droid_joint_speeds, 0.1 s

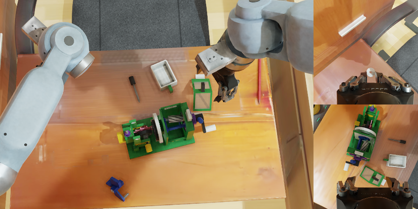R joints 29 50 -89 94 17 -18 -46, 445 -135 156, 2 17 -99, 88 46 9, 72. L joints 29 -73 5 -71 -93 15 -80, 559 242 57, 28 29 -92, 72 -69 0, 20. Camera 102 -2 1099, 31 -2 -95, -5 -100 0

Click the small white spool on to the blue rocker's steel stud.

[-0.14, 0.01, 0.14, 0.10, 0.42, -0.53, 0.10, 0.52, -0.01, 0.00, 0.00, 0.00, 0.00, 0.00, 0.00, 0.91]
